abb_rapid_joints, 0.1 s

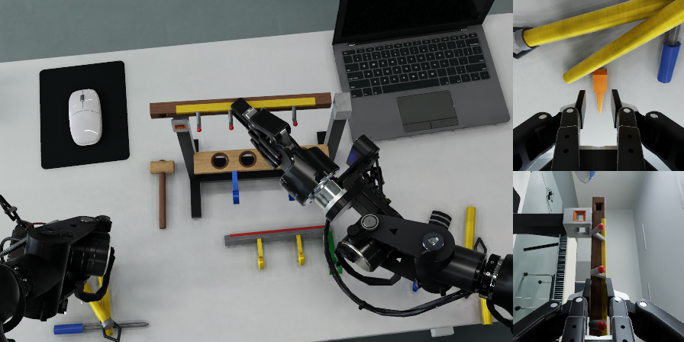R joints 50 -13 14 76 -23 -21 21, 510 37 300, 78 62 1, -1 -1 100, 19. L joints -77 23 38 -73 -32 32 33, 343 364 53, 7 34 -94, -98 18 -1, 30. Camera 93 54 1212, 33 -3 -94, -9 -100 0
T_ROB_R: MoveAbsJ [49.8,-13.0,14.2,76.3,-22.9,-21.3,20.7], vmax, fine, tool0;
T_ROB_R: g_MoveTo 18.7;
T_ROB_L: MoveAbsJ [-77.0,22.8,38.2,-72.5,-32.2,31.8,33.2], vmax, fine, tool0;
T_ROB_L: g_MoveTo 30.3;

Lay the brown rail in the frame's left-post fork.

T_ROB_R: MoveAbsJ [48.9,-12.4,13.7,74.6,-23.1,-20.5,21.6], vmax, fine, tool0;
T_ROB_R: g_MoveTo 0.0;
T_ROB_L: MoveAbsJ [-78.9,20.9,43.2,-71.9,-37.5,29.7,30.4], vmax, fine, tool0;
T_ROB_L: g_MoveTo 29.8;
